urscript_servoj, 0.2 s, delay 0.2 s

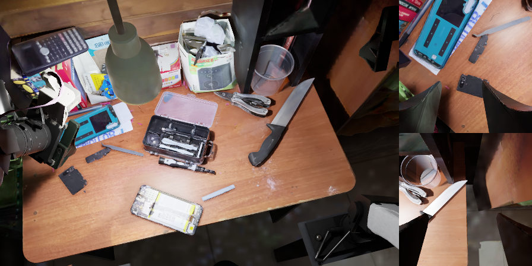R joints -17 59 76 -52 -14 -8, 276 -360 300, 82 -1 -57, -3 -100 -1, 87. L joints 3 75 57 -43 23 44, 301 284 130, 47 -36 -80, -70 -71 -9, 51. Camera -23 57 762, 40 -9 -91, -22 -98 0
servoj([-0.3021, 1.0318, 1.3198, -0.9071, -0.2361, -0.1472]) # right
rq_move(0) # right
servoj([0.0593, 1.3045, 0.9986, -0.7517, 0.3964, 0.7655]) # left
rq_move(106) # left

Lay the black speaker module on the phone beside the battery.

servoj([-0.0290, 1.4830, 0.9917, -0.7105, 0.4225, 0.9840]) # left
rq_move(132) # left
